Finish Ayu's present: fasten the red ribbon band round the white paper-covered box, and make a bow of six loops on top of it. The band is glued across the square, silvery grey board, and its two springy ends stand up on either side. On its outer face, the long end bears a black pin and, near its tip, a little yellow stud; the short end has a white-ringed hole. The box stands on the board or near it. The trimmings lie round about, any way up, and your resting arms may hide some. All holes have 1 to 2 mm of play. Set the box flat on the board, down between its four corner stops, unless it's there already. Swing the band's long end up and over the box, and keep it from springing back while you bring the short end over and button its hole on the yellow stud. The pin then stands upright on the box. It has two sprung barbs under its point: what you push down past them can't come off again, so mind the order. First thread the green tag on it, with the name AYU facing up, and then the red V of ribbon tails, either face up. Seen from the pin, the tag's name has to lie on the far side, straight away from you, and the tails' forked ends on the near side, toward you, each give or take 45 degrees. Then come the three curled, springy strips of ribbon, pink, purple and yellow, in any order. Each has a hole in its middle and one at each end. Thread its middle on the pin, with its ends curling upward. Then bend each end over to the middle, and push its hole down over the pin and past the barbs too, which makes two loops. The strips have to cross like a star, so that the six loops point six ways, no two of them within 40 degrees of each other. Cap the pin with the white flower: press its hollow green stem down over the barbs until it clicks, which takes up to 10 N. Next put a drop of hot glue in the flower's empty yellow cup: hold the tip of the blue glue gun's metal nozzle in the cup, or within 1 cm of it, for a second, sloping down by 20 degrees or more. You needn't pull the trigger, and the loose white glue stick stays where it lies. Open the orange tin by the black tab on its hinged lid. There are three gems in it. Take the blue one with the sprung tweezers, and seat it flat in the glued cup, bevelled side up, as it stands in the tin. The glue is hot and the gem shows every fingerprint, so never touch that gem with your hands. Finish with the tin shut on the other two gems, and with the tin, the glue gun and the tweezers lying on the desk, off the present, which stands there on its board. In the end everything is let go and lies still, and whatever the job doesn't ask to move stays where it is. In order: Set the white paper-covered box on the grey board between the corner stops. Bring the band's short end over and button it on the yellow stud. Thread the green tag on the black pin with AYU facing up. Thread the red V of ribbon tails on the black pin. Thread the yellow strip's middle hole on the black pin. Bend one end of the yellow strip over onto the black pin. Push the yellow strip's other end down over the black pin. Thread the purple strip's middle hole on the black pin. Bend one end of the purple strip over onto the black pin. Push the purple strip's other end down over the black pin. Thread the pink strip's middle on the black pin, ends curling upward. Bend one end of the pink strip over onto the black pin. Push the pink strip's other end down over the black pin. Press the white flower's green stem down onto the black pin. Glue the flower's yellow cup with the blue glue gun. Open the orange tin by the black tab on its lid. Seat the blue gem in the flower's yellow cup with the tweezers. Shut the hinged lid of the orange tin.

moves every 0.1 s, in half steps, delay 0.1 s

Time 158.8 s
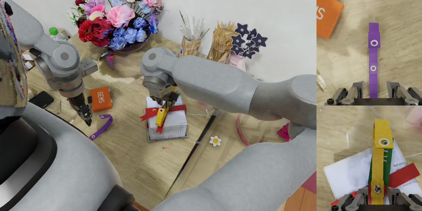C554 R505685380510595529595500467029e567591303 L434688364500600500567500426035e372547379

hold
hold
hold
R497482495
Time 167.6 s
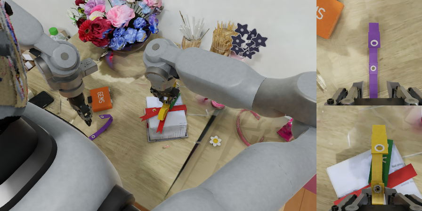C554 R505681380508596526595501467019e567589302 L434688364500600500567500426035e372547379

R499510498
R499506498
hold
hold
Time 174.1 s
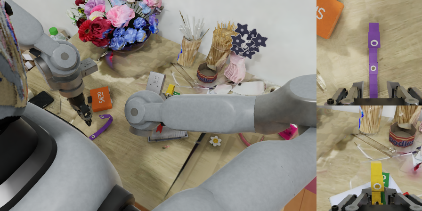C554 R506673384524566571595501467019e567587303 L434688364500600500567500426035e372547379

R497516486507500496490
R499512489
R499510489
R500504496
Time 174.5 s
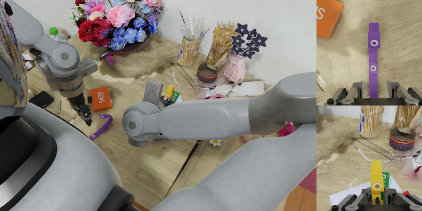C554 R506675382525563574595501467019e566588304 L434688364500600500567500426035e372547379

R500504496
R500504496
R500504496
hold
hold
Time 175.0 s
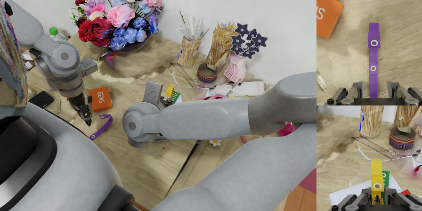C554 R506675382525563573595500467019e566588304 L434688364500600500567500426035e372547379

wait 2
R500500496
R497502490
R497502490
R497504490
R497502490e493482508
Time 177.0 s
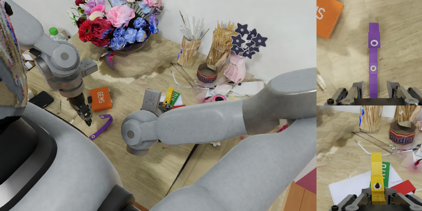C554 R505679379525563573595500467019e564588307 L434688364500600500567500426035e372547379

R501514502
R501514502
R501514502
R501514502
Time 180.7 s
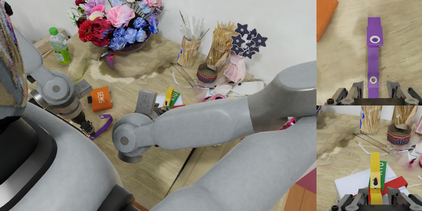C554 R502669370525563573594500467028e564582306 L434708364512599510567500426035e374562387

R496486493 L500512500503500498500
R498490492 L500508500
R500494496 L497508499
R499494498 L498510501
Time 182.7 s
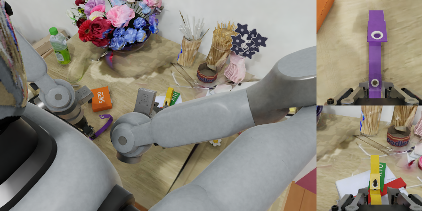C554 R501667369525563573595500467028e563576307 L434714364512599512567500426019e377569389

L500500500500500500493
L500500500500500500493
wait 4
R511496499497494499500 L500492500
R522492499497490499500 L500482500
R535490501499490498500 L500476500
R534490499496490498500 L501476497
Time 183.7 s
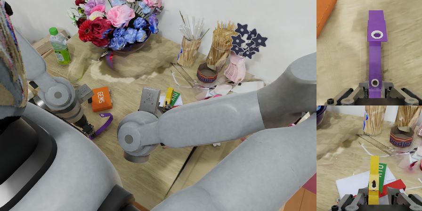C554 R504666369520564574597500474028e566572300 L434712365512599512567500426019e376567388

R535490501496492498500e523462450 L501476497
R531488503499492498500e519466452 L501478497
R532490500498490497500 L505480502499504498490
R532490500496490498500 L508482502499510498490e482486489
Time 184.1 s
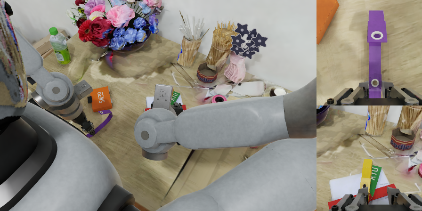C554 R509664369515566574598498482028e571566290 L435707365513599511567500425019e373563386

R533488502498490497500 L512482505499512498504
R536488503498492497500 L514482504498512497500
R535490501497492499500 L513482507498512497500
R533490502499492498500e518494439 L508484507499510498490
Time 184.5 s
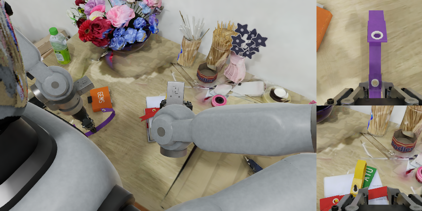C554 R514662369510567573599497490028e575563279 L437704365516598508559497420019e371560384

R539490503498492497500 L512484509501510497490
R536492503496490498500 L514484508499512498504
R540486505499492498500 L512484509499512498500
R539488503499492498500 L513484511499512498500
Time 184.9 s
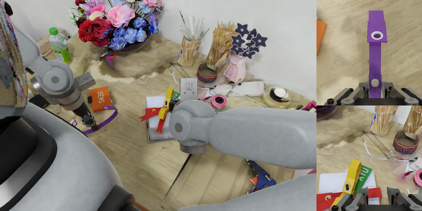C554 R520661369504569572600495498028e577561268 L440700367518598506553496415019e370557383

R537490504498492497500 L514484508499512498500
R537490504498492497500 L513484511502512499490
R537490504498492497500 L515484510499512498490
R540492505498492497500 L517482509499514498504
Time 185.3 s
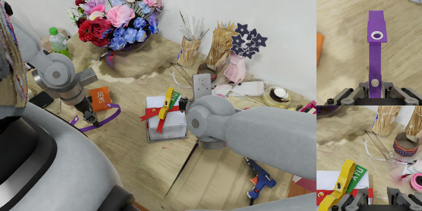C554 R525659369500570571600494506028e578559258 L442697367519598503545494411019e370554382

R539492503499490498500e506508453 L517482513501514497500
R540492502497490499500e507512455 L518482511501514497500
R541494504496492498500 L516482512499512498500e528464493
R535492505498494497500 L515484510499510498490e535460494
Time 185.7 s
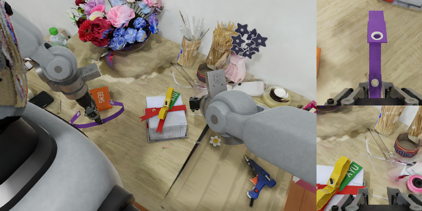C554 R531658369494572569599493515028e579559251 L446694368521598500536492407019e371551380

R533498502498492497500 L512484514501512497490
R533504502498488497500 L515482510499514498504
R538506502496488498500 L517480513499516498500e529466490
R539504501496490498500 L521476516501518497500e535460489
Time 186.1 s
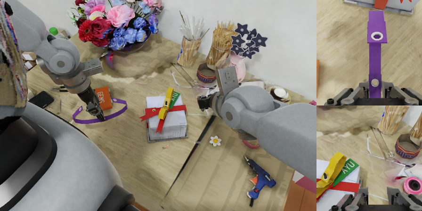C554 R534658369490573568597492524028e579559248 L448691370522598497527491404019e375546379

R533502502498494497500 L512482514499512498500
R531506501496492498500 L512484509499510498490
R527510499496488498500 L515480510502514499490e530470488
R535512501497488495500 L518476511501516497504e537462484
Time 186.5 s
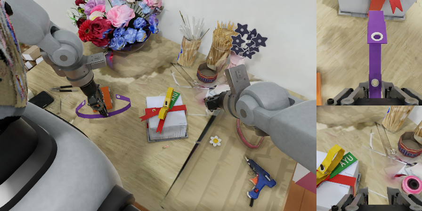C554 R539659369485575565594492532028e579559246 L451687371523597494517490402019e380540377

R531512501495488496500 L516476512501516497500
R527508503496492498500 L511482512500512500500
R527508503498492497500 L514480508502512499490
R525512500498488497500 L517476509503514498490e527470482
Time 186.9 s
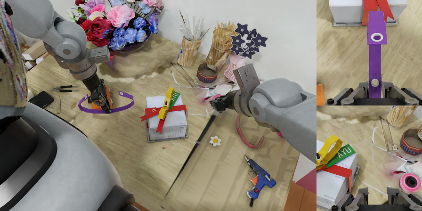C554 R543662368480577561590490542028e578558247 L454682373523597491506490401019e386534374

R526514501496488498500 L516474507503516498504e534466479
R528516500496490498500 L513476511504516500500
R528516500496490498500 L514476508504514500500
R527516499496490498500 L518474508503514498500
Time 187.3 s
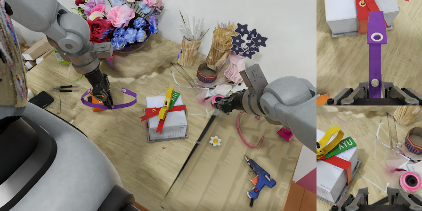C554 R547665368475579557586491550028e578558250 L457677374523597491494492400019e390529371

R526514501495488496500 L517474506503514498490
R526516501495488496500 L516474507504514500490e520476479
R526514501498490497500e503508514 L515472506504516500504e522474478
R527516499496490498500e504510511 L516472507503516498500
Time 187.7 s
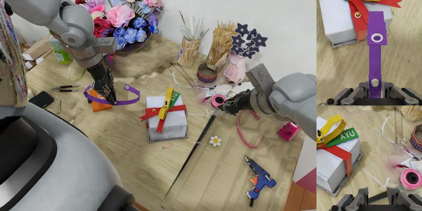C554 R551668367472581552581490558028e578557253 L460672375522597490484494402019e392526368

R525514500496488498500 L516474507503514498500
R527510503498488497500 L518474508503514498500
R524512502498488497500 L519472505503516498500
R525516500496488498500 L518472508503516498500
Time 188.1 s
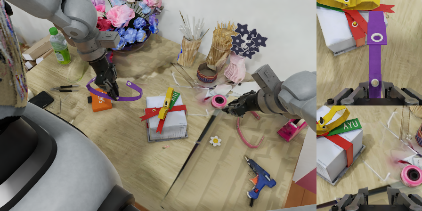C554 R554670367469582548575491565028e578558256 L462668375522597490475496403019e393523366

R526516497496490498500 L517474506503514498490
R530518497495490496500 L520478507503514498504
R529520495496488498500 L524480505503516498500
R530518497498486497500 L524480505503516498500
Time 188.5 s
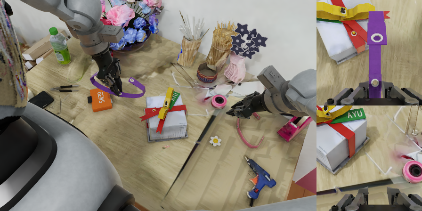C554 R558673366465584542567492573028e578559260 L466663377522597489463498407019e394521364

R532520496498488497500 L524482505503516498490
R526516497496490498500 L519484505503514498490
R527518494496490498500 L523490503502514499504
R528518493499488498500e504520511 L529494502502516499500
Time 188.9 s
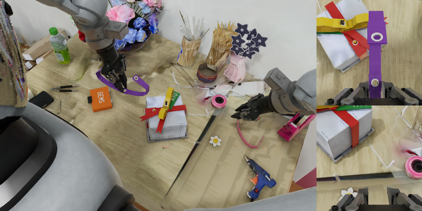C554 R562676364463585537561492579028e578560264 L470660377522597489454500411019e397521363

R530520492497488499500e506524510 L531496503502516499500
R529516495497488499500 L531498503500514500490
R530514499498488497500 L531498503500514500490
R527514499498490497500 L531502503500514500504
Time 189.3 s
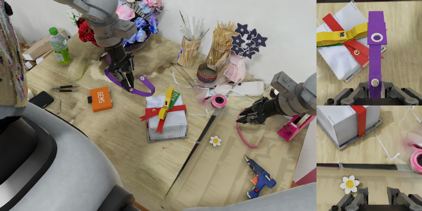C554 R566680362460586531553494585028e579564267 L475659377520597487445500416019e402521364

R523514496499490498500 L531504503500514500500
R525514495499490498500 L531506501500514500500
R525514495499490498500 L531506501500512500500e518518520
R523514496499490498500 L531508501500512500500e515520522
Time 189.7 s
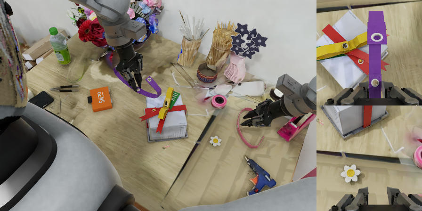C554 R570682360458587527545494589028e579566270 L481660378518597485437500422019e408523366

R523514496499490498500 L531506501499512498500
R523514496499490498500 L531506501499514498500
R524514498499490498500 L531506501500514500500
R523514496499490498500 L531508501502512499500
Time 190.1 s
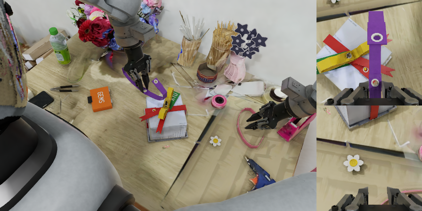C554 R574685359457587522538495592028e579569274 L487662378517597483430500428019e412527370

R523514496499490498500 L533506502502512499500e514524520
R523514496498490497500 L531508501500512500500e512528525
R524514498498490497500 L532506500499512498500
R514508501e502520503 L519504501499508498500
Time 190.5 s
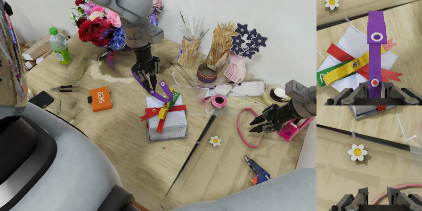C554 R578688357456588517530496595028e578572277 L493663378516597482424500435019e416530373

R518510499499494498500e504524502 L514506501500506500500
R520510495500492500500 L512512500
R525514495499490498500 L515512498500506500500e500524521
R521514497499490498500 L513512499499506498500e495528524
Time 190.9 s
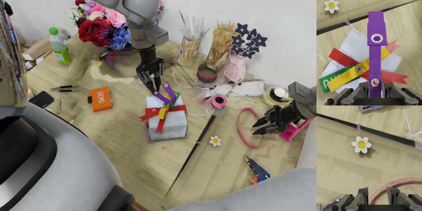C554 R581691355456589512523498597028e578576279 L496666378514597481421500439019e419533374

R520512498499492498500 L513510499
R520512498499494498500 L511508499500504500500
R516508500499494498500 L509506500
R513508499500494500500 L506506499e496516514
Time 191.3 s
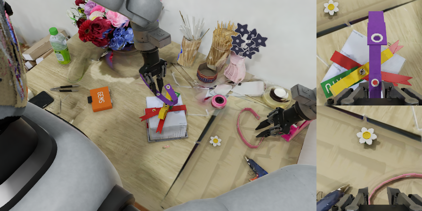C554 R584693354456589509517499599028e578580282 L498667378515597480420500440019e419537377

R513506499500496500500e501522502 L502508499e491518517
R513508499499496498500e502522499 L501508497
R510506501 L502508499
R511506499500496500500 L502508499
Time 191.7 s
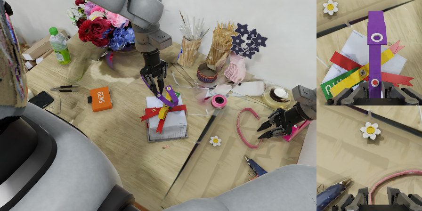C554 R586695354456590507513499599028e578583284 L498669378514597480420500441019e419539379

R511504499 L502506499
R511504503500498500500 L500506500e493512511
R510504501500496500500 L500506500e493514511
R509506500 L501506497
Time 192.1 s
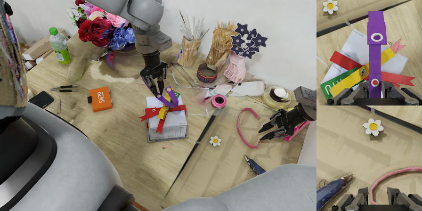C554 R588696353455589504509500600028e577585285 L498670378515597481420500441019e418540380

R507506501502498499500 L501506497
R509506500500496500500 L500506500
R509506500499496498500 L500506500
R510506501 L500506500
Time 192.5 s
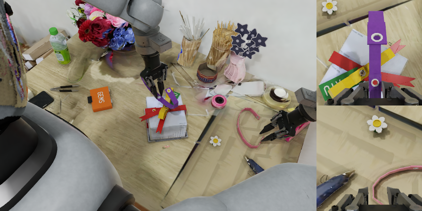C554 R589697352456590502506501600028e577587286 L498671378515597480419500441019e418541381

R510504501500496500500e502518499 L500506500
R509504500e500520500 L500506500e494514510
R503502505 L500504500e493512508
R504500502
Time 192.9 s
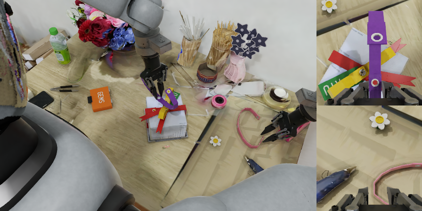C554 R590697352456590501504501600028e576590287 L498672378515597480420500441019e418542381

hold
hold
hold
hold
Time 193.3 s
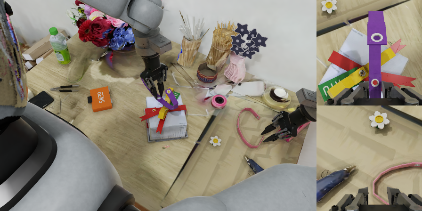C554 R590697352456590502505501600028e576590287 L498672378515597480419500441019e418543382

hold
L504502500
L507504501
L509504500
L507502501
L509502500
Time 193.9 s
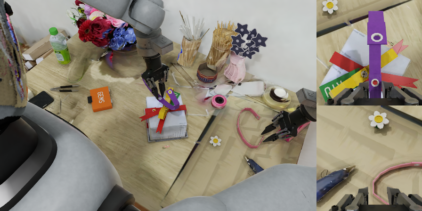C554 R590697352456590502505501600028e576590287 L499673378515597481419500441019e419544382

L509504500
L509504500
L507502501e499514507
L509502500e498514508
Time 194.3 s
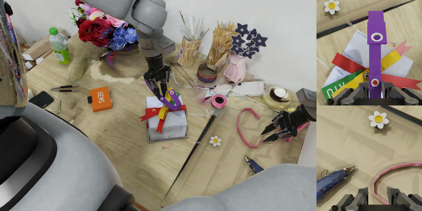C554 R590697352456590502505501600028e576590287 L501673378514597481419500441019e420545382

L509502500
L509502500
L509502500
L509504500
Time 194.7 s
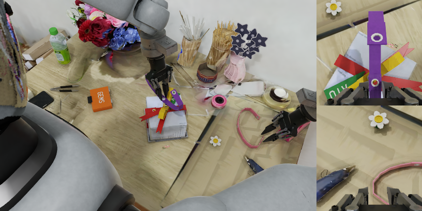C554 R590697352456590502505501600028e576590287 L502674378515597480419500441019e420546383

L509504500
L509504500
L507502501e498514508
L504500500e495512507
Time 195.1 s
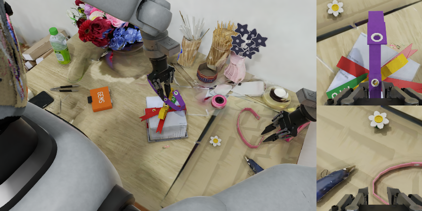C554 R590697352456590502505501600028e576590287 L504675379514597481419500441019e422547383

hold
L502504499
L500508500
L500506500
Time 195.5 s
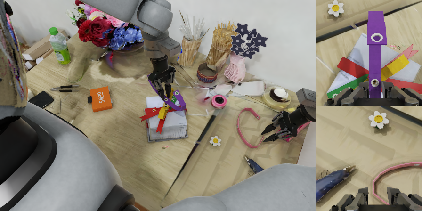C554 R590697352456590502505501600028e576590287 L504675378515597480419500441019e421549384

L500506500
L500508500
L500506500
L498506501e495512507
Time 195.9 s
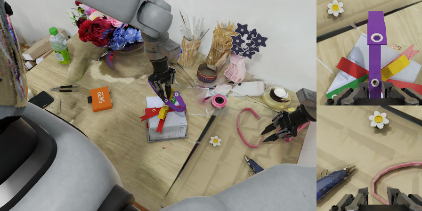C554 R590697352456590502505501600028e576590287 L504676378515597480419500441019e422549385

L499510503e496514509
L501508497
L500508500
L500508500
